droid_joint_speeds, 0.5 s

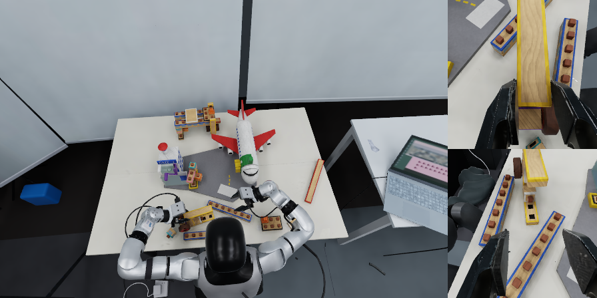R joints -51 -64 35 -9 46 19 67, 243 -49 153, -13 86 -49, 99 15 0, 50. L joints -31 112 -40 -19 -64 -1 -52, 216 162 139, 14 -70 -70, -98 -21 1, 31. Camera -83 6 1153, 52 -3 -85, -9 -100 -2

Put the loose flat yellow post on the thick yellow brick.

[0.00, 0.00, 0.00, 0.00, 0.00, 0.00, 0.00, 0.35, 0.01, -0.03, -0.01, 0.01, 0.01, 0.00, 0.00, 0.77]
